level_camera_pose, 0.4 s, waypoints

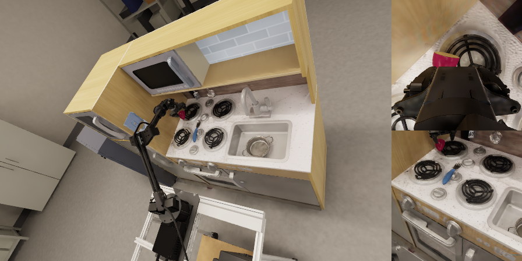R -499 649 699, -10 90 43, 91 -9 40, 50. Camera 791, -43 69 57, 85 53 0
R375662425490590543591491540050

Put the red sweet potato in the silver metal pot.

R373664425490591541591492540051
